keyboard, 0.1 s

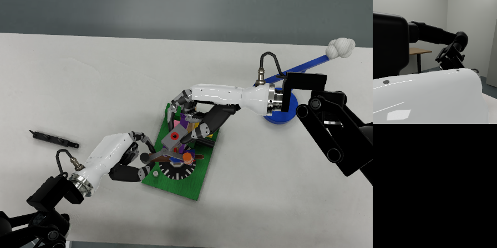R -17 637 177, -70 -4 -72, -72 -1 70, 21, tips -42 131 183, -43 174 195, -48 131 147, -67 136 137, -87 143 129. L -70 810 176, 86 50 1, 0 -3 100, 17, tips 18 114 195, 17 168 199, 28 130 154, 49 134 148, 71 139 144. Camera 956, 0 96 30, 100 0 0

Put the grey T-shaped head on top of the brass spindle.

R> f2 x21 L> x17
